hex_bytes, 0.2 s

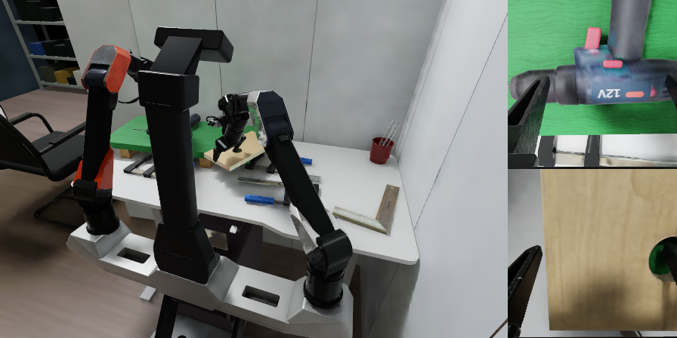R -106 512 880, -32 90 31, 65 -3 76, 94. L -349 448 1062, 11 88 46, 97 0 -23, 92. Camera 610, 0 55 84, 100 1 0

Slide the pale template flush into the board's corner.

80180A7FF7FC80A7F70007FC7FC8008007FB810000
